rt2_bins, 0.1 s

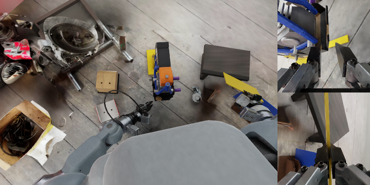R 218 -521 290, 66 -28 -70, 52 -49 69, 4. L 278 -78 159, 41 -75 -52, -70 12 -71, 22. Camera 102 32 1203, 24 -5 -97, -22 -98 0

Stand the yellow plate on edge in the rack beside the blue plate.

0 119 123 130 136 138 124 255 128 128 128 128 128 128 198
